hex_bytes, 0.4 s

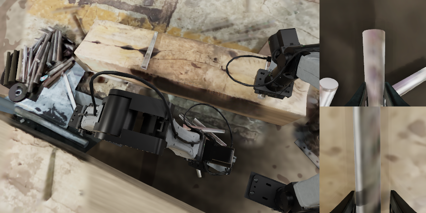R 275 698 222, 1 100 2, 96 -1 -30, 36. L 88 814 13, 23 97 -12, -39 -2 -92, 19. Camera 862, -9 96 25, 100 10 0

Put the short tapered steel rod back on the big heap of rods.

8047F76358107EE7DEA127D066D17A8AF8575F9FFF
